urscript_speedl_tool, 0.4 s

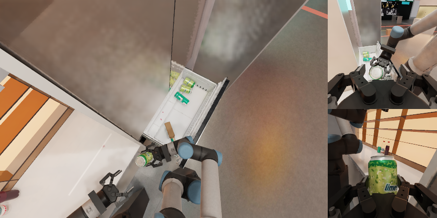R -117 988 3, -93 19 -32, -35 -20 91, 63. L -180 817 -90, 69 39 61, 66 -2 -75, 85. Camera 1432, 0 95 30, 100 0 0

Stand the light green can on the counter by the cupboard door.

speedl(in_tool([0.000, 0.000, 0.000, 0.00, 0.00, 0.00]), a=5) # right
rq_move(111) # right
speedl(in_tool([-0.069, -0.051, 0.145, -0.05, -0.74, 0.37]), a=5) # left
rq_move(0) # left
